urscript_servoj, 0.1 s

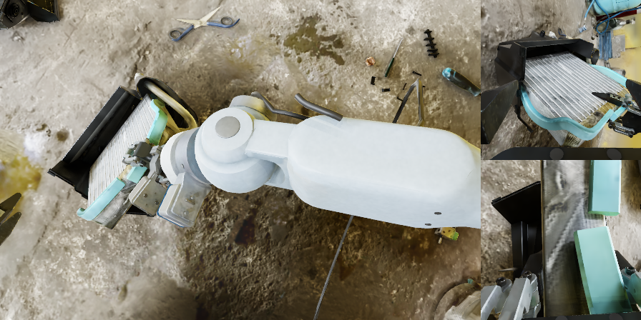R joints 8 66 -77 94 -8 -4 -36, 385 122 235, 4 53 -85, 43 76 50, 44. L joints -26 -42 162 -111 165 -32 83, 320 297 268, 80 -41 -44, 28 -39 87, 100. Camera 306 8 878, 14 -11 -98, -1 -99 11
servoj([0.1471, 1.1469, -1.3490, 1.6425, -0.1322, -0.0736, -0.6249]) # right
rq_move(144) # right
servoj([-0.4489, -0.7343, 2.8259, -1.9385, 2.8744, -0.5500, 1.4485]) # left
rq_move(3) # left

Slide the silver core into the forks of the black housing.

servoj([0.1361, 1.1583, -1.3539, 1.6166, -0.1335, -0.0634, -0.6207]) # right
rq_move(255) # right
rq_move(0) # left
